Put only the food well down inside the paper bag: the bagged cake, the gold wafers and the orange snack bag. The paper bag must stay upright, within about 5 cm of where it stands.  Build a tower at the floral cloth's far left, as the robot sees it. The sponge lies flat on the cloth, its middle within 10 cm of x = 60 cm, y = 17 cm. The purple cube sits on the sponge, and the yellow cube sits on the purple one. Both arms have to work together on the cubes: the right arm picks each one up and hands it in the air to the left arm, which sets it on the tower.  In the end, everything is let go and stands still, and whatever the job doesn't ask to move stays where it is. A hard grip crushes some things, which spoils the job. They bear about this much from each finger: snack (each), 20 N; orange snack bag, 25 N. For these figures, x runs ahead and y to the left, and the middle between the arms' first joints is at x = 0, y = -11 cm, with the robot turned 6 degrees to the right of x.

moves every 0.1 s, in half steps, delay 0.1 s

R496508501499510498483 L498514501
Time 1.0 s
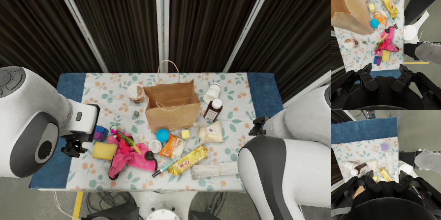C567 R562642282500600500490500400085e549558164 L435643293500600501491501400085e425559175

R491516502498520494483 L497528500
R485526504495528491487 L496546501
R485530507495534488500 L494554502
R485530507495536488500 L493560504500502500500
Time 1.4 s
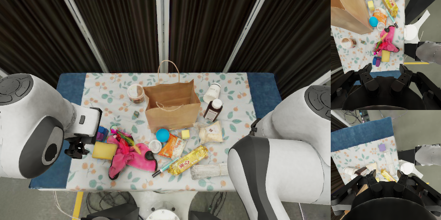C567 R559646282505600497470499405068e547557167 L434651293500600501491501400085e425558177

R485530507497536490500 L493564504
R484530506495536491500 L493566504
R485530507495536491500 L493566504500502500500
R484530508494536489500 L491566502
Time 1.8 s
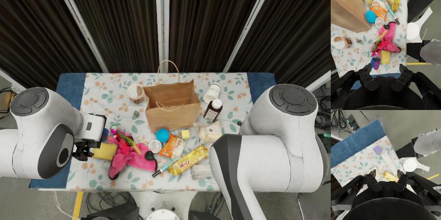C567 R556653283511599492445499416068e544555173 L433664293500600500489500401085e426555183

R481528508494536489500 L490566503
R482528507492536491500 L493566504502502499500
R484528506491536492500 L493566504
R484528506491536495500 L493566504500502500500
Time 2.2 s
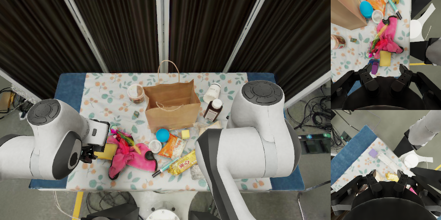C567 R553659284514598483425500434068e542553183 L431678293500600500489500401085e426552193

R482528507489536496500 L493566504
R482528507489536496500 L493566504
R482528507489536493500 L491564502500502500500
R482528507489536493500 L491554502
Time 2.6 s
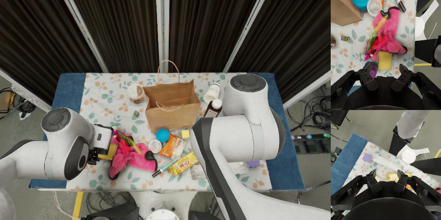C567 R549665285511595473410499457068e543551194 L430692293500600500487500401085e427550207

R481528505491536495500 L494546505
R481528508490536498500 L495534504
R481528505489536499500 L497526503500502500500
R481528505489536499500 L498512501
